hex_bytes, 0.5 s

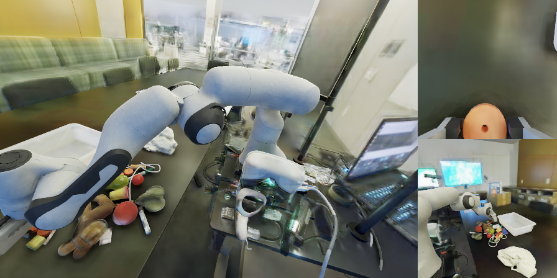R -458 573 291, -21 98 2, 11 0 99, 37. Camera 587, 8 54 84, 99 -14 0

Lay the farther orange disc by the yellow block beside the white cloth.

8057FF7EF7FB8098039C7
